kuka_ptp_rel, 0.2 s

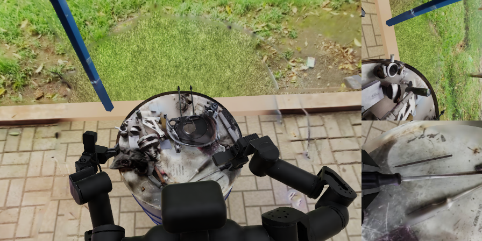R joints -31 -60 53 -125 17 37 81, 345 -202 48, -5 20 -98, 95 31 1, 23. L joints 1 11 13 -134 -23 72 -52, 469 322 134, 79 -22 -57, -27 -96 0, 107. Camera -31 24 1245, 46 -2 -89, -8 -100 -2

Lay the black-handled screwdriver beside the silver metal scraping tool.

R: PTP_REL {A1 0.12, A2 0.06, A3 0.59, A4 0.69, A5 0.94, A6 -0.70, A7 -0.17}
R: GRIP(0.0)
